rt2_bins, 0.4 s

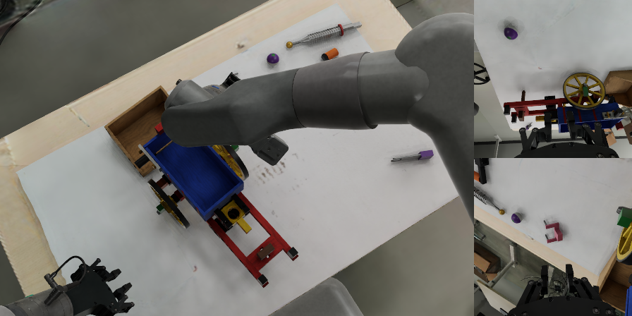R 558 -137 136, 36 -38 -85, -27 83 -48, 24. L 347 186 193, 8 -50 -86, 99 17 0, 21. Camera 189 64 1038, 27 -16 -95, -51 -86 0

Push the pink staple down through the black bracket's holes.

0 146 118 94 122 119 132 164 128 128 128 128 128 128 183
